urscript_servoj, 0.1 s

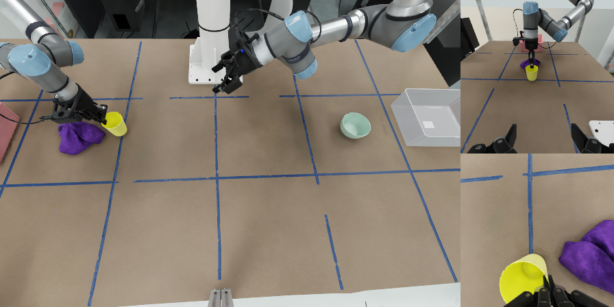R joints 43 -97 110 -61 121 61, 372 -443 82, 0 13 -99, -1 -99 -13, 4. L joints -28 -118 -105 -146 -117 -3, 330 -6 247, -1 -78 -63, -100 0 1, 87. Camera 853 1 800, -41 6 -91, 6 100 4
servoj([0.7584, -1.6952, 1.9279, -1.0596, 2.1204, 1.0606]) # right
rq_move(242) # right
servoj([-0.4925, -2.0642, -1.8263, -2.5420, -2.0403, -0.0591]) # left
rq_move(1) # left

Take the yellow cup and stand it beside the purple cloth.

servoj([0.7455, -1.6899, 1.9027, -1.0318, 2.1108, 1.0712]) # right
rq_move(255) # right
